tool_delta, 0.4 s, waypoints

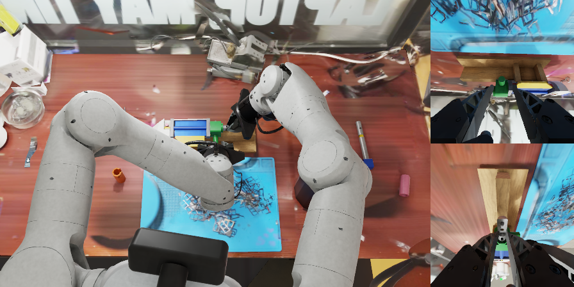R 39 1034 526, -49 87 0, 1 0 -100, 16. L 2 1025 468, -1 70 71, -100 2 -3, 43. Camera 1121, 0 91 42, 100 0 0

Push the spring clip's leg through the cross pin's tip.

R500500500500500500484 L499540486499501500501
